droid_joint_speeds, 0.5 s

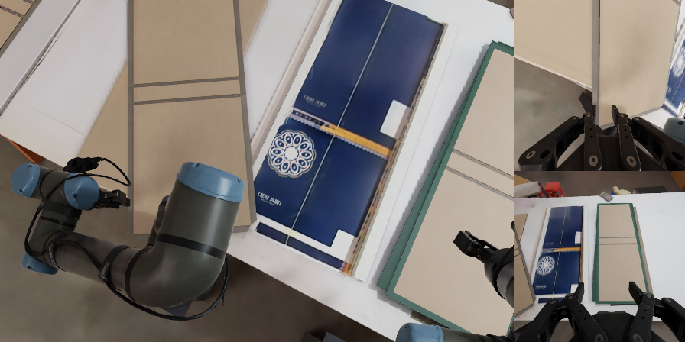R joints -74 -53 -111 -79 84 14, 368 -331 420, 48 1 -88, 1 -100 -1, 87. L joints 12 -73 -139 -81 83 72, 122 494 78, 23 -35 -91, 48 -77 42, 36. Camera 70 28 1266, 26 13 -96, 46 -89 0

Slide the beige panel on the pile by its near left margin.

[0.00, 0.00, 0.00, 0.00, 0.00, 0.00, 0.01, 0.01, -0.15, -0.13, 0.28, 0.00, 0.01, 0.60]
